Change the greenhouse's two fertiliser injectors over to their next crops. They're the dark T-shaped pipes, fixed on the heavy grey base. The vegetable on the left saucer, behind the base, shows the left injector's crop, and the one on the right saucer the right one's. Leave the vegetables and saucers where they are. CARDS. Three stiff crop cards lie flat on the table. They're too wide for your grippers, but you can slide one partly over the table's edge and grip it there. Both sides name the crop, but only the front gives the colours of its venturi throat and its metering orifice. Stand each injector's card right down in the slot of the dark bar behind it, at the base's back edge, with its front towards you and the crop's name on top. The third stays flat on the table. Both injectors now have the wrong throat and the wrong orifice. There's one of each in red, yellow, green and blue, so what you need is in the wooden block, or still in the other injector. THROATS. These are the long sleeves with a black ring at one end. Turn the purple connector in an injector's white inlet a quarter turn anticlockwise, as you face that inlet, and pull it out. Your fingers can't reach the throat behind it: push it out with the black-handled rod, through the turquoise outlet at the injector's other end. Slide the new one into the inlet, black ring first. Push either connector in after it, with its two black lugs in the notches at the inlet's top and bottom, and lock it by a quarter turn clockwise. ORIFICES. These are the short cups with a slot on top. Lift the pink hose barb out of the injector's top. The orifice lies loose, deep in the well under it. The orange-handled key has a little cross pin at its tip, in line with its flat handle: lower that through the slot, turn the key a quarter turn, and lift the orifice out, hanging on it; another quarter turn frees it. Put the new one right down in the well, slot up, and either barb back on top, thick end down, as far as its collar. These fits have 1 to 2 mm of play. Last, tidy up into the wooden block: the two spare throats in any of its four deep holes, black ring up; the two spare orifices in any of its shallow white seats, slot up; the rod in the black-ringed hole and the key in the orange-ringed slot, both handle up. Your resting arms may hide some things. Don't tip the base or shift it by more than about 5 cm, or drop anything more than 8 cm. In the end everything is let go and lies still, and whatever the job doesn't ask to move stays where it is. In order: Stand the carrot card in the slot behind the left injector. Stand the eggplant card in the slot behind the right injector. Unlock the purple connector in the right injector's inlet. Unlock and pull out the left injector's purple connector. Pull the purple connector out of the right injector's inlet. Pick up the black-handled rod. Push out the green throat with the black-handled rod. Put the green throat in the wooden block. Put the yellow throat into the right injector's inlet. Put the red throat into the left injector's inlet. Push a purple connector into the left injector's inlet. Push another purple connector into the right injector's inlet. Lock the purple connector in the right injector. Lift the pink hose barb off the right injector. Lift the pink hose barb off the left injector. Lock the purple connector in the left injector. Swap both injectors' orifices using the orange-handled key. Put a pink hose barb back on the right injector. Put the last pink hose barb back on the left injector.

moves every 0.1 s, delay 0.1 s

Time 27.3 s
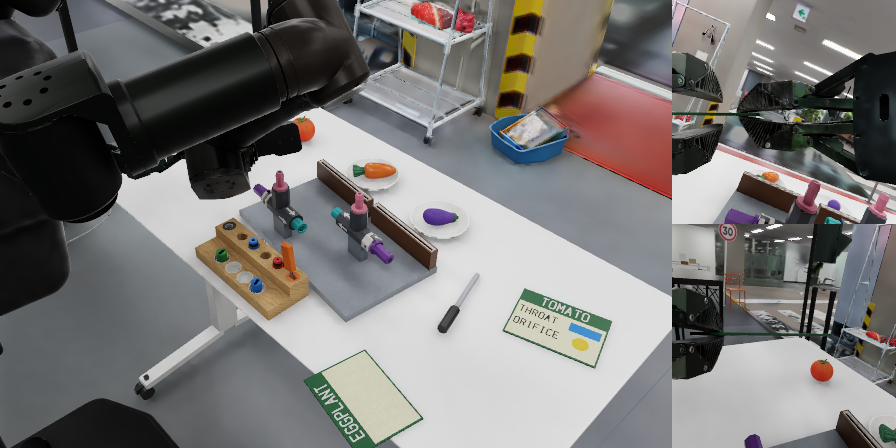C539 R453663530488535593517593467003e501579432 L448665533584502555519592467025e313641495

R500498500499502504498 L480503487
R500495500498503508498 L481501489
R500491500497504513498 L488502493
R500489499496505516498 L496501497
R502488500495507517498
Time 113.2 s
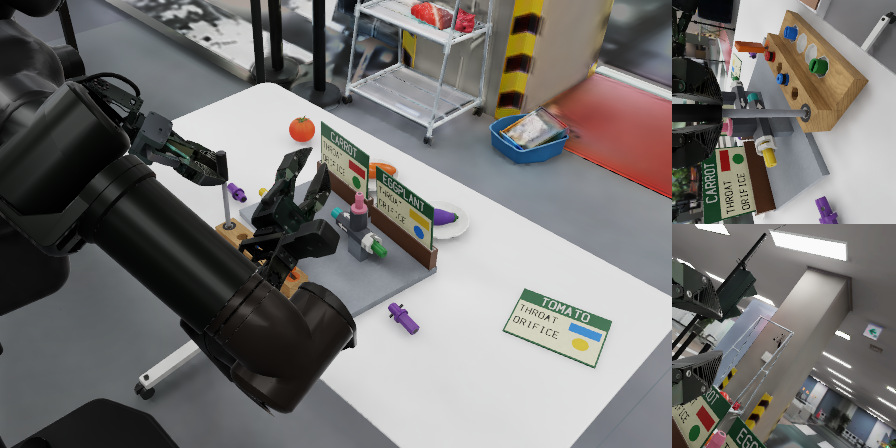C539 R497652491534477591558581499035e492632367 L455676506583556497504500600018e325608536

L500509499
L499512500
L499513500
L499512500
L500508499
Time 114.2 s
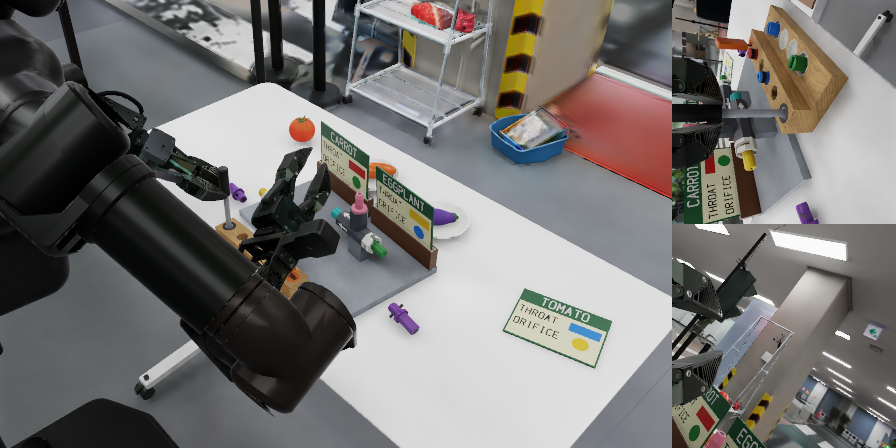C539 R497652491534477591558581499035e492632367 L455685506583555497504500600018e327612535

L500504500
hold
hold
hold
R496502491500500505500 L500501500501500500519
R493505481499501509500 L500501500501500500519
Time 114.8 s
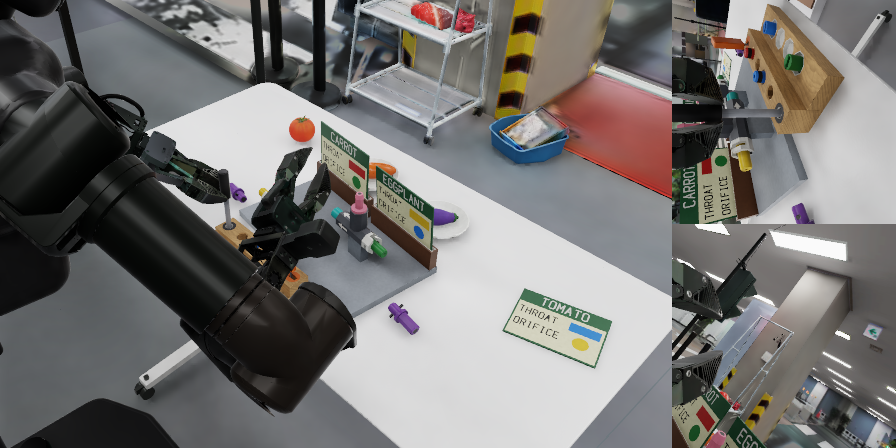C539 R496652490534477591557582499035e492632366 L455686506583556497504500600019e327613535

R497516475498502514500 L499501500500500500515
R503525475497502517500 L499501500500500500507
R511528482497503517500 L493496500
R517528489498503516500 L487491501
R515522494498502512500 L487492501
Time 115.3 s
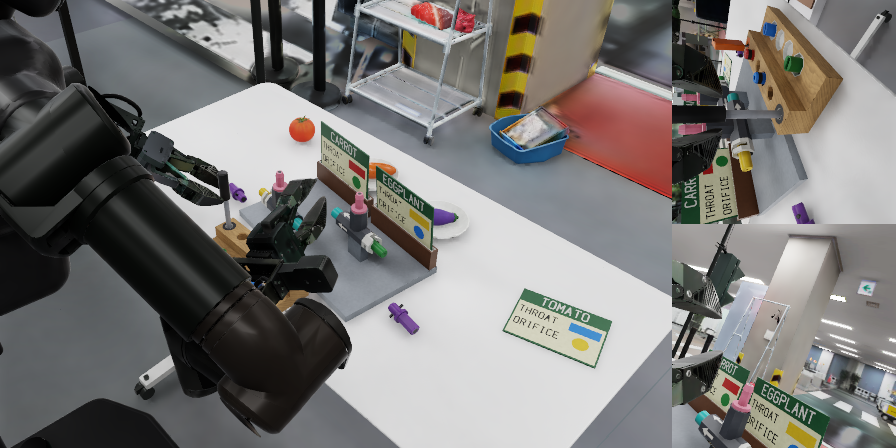C539 R499665480542492590530595494035e491629358 L453684506583555497504500600035e325611535

R516521496498502511500 L488493500
R519525497499502513500 L487492500
R520524497499502512500 L488492501
R521525497498502511500 L493496500
R522527497498502512500 L498499500
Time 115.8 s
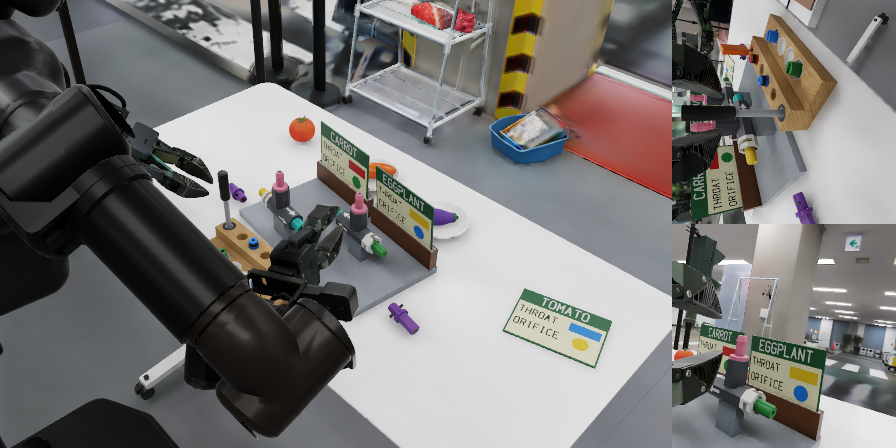C539 R507676478545504589510599490035e491627356 L448681506583555497504500600035e321605534

R522525497498502512500
R520522498498502510500
R518519499499502508500
R516515499500501507500
R512512500500501506500
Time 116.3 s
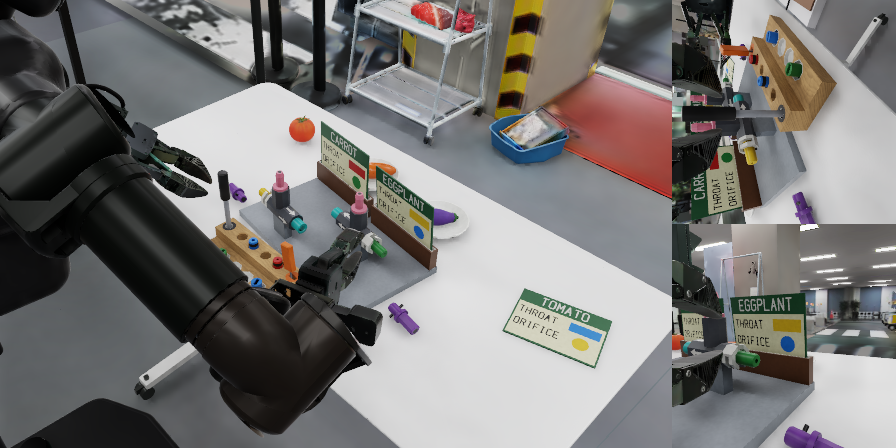C539 R516690477545517588489598487035e492625356 L447681506583555497504500600035e320605534

R511509500499501505500
R506504501
R506502501500501501500
R505505500500501502500
R505505501500500503500
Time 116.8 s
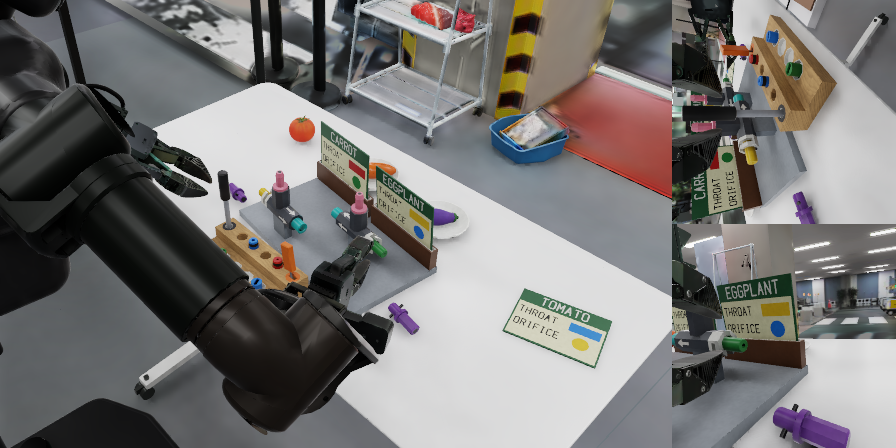C539 R520694477545521587483598486035e493624356 L447681506583555497504500600035e320605534

R505504501500500503500
R506504500500501502500
R506505500500501502500
R504503501
R502500502
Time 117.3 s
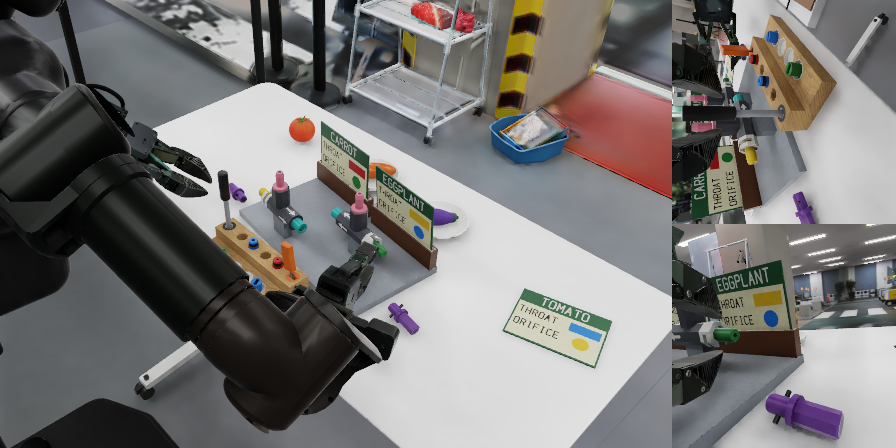C539 R522697476545523586479597485035e493624357 L447681506583555497504500600035e320605534

R500499502
R500499502
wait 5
R503501503502501502500
R505502506503501504500
R505502509502501503500
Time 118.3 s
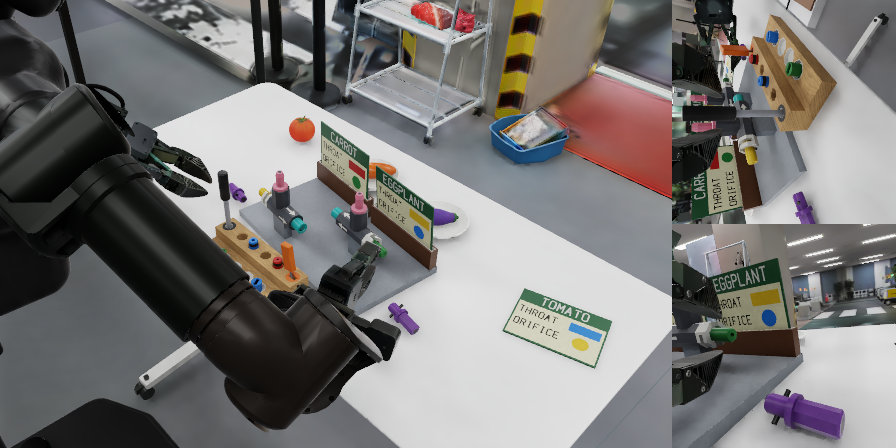C539 R523697478545523586476596487035e493625358 L447681506583555497504500600035e320605534

R505502510
R503502509
R503501507
R503501507e495507501
R503501507e494508501
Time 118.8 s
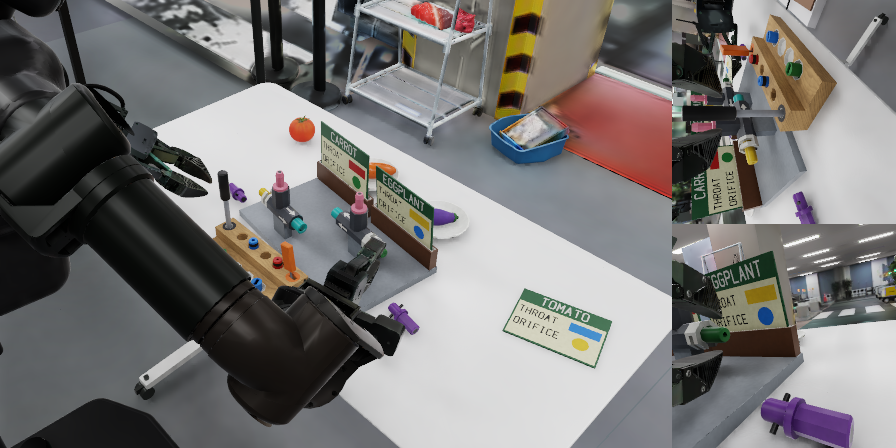C539 R525698483545522586475596489035e493628360 L447681506583555497504500600035e320605534

R502504505
R501503504
R500501502500500500464
R500500501500500499464
R500500500500499499475
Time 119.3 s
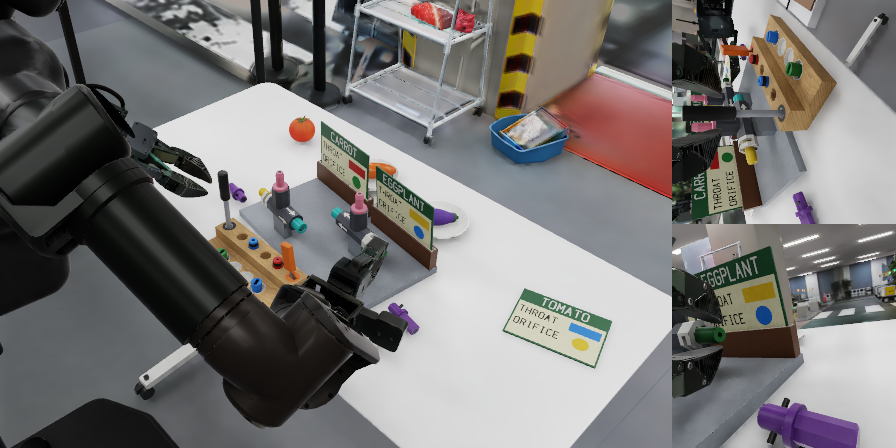C539 R526699484545522586475596489022e492630361 L447681506583555497504500600035e320605534

R500500500500500500484
R500500500500500500484
R500500499500500500483
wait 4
R504501493 L490493500496500499500
R509501487 L480486500492499498500
R513501480 L488480498488499497500
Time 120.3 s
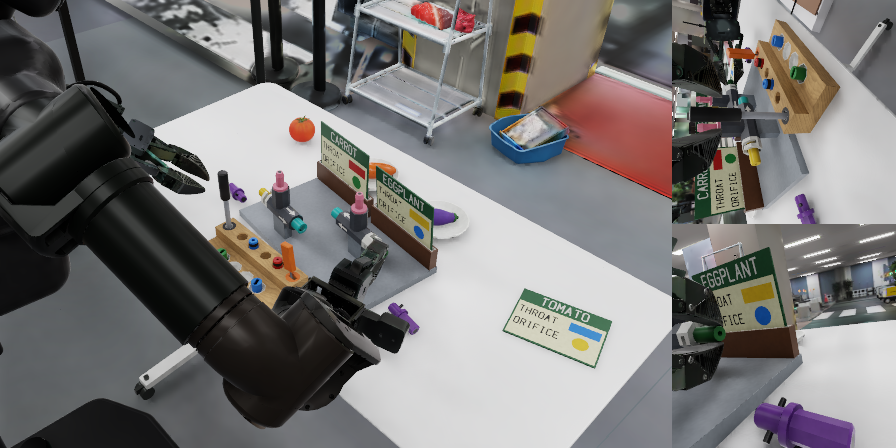C539 R527699483545522587475596489018e492629360 L445678506584554494504504600035e319603534

R513501477 L502474494484499496500
R502497476503500502490 L517472494485499496500
R492494477505499503490 L526475495487499496500
R487494478504498504490 L529476493488499495500
R480479490507498506490 L536474491487499495500
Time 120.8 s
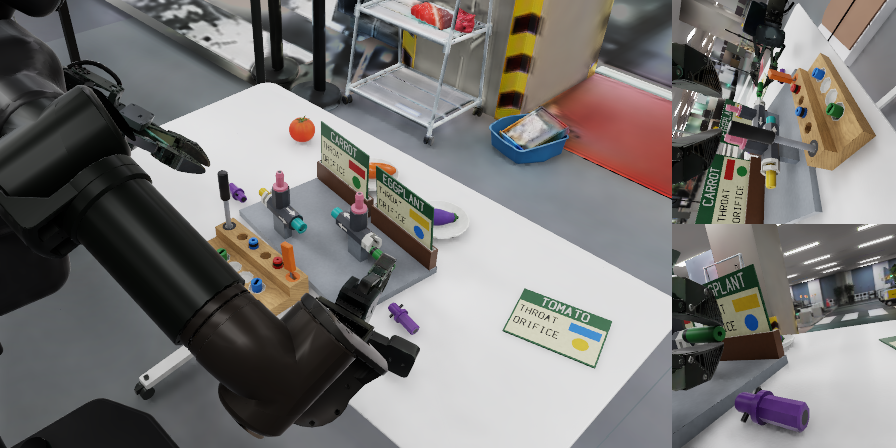C539 R527696471543518588472596494018e492622353 L451666503588544482503532595035e319600534

R474464501510498507490 L545469488484500495500
R471457512511498507490 L550466487483500494500
R474458515510498507490 L550466488483499493500
R474457518510498507490 L548468488484499494500
R475457519510498507490 L547469488484499495500
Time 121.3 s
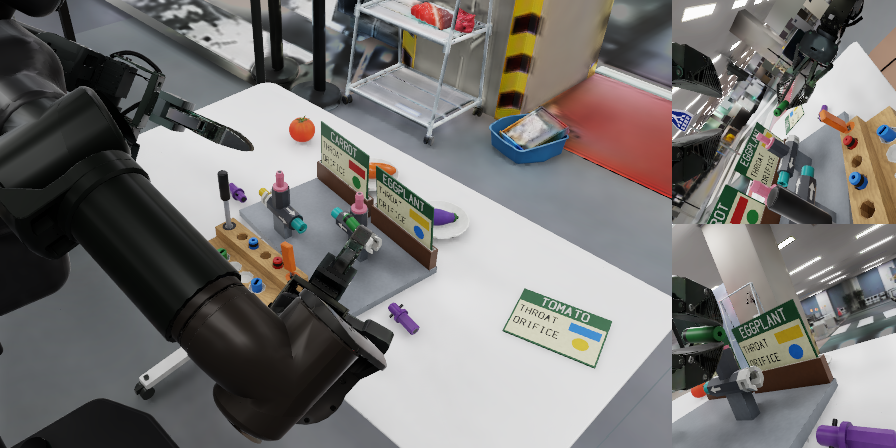C539 R515678475539508592461592509018e493617349 L472652497591530473505557582035e331611537

R478463518509498506490 L534477492489500496500
R483468516507498504490 L522485495493500497500
R485471514506499504490 L516490496495500498500
R485473513506499504490 L509493497497500499500
R487477512506499503490 L504496500
